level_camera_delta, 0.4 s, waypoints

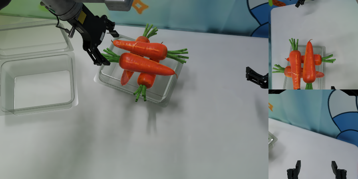R 328 692 353, -23 59 77, 96 4 26, 70. L -58 622 373, 47 88 -10, -28 4 -96, 70. Camera 836, 0 92 39, 100 0 0

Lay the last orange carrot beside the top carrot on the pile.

done
